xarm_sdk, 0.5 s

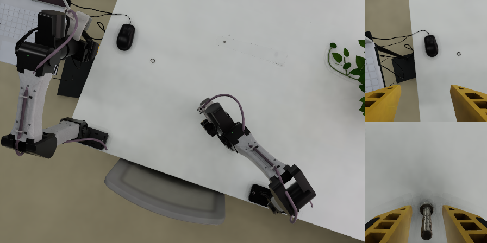R 221 -59 38, 22 35 -91, 84 -54 0, 37. L 294 409 291, 51 -6 -86, -11 -99 0, 62. Camera 72 8 1246, 8 3 -100, 32 -95 0
right.set_servo_cartesian([220.7, -59.5, 37.6, -179.8, -24.6, 57.1])
right.set_gripper_position(336)
left.set_servo_cartesian([294.3, 409.2, 291.2, -179.9, -30.6, -6.6])
left.set_gripper_position(561)

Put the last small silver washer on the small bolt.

right.set_servo_cartesian([228.9, -52.0, 146.9, -179.9, -27.6, 57.6])
left.set_servo_cartesian([335.7, 312.2, 205.7, -179.9, -33.2, -19.0])
left.set_gripper_position(556)
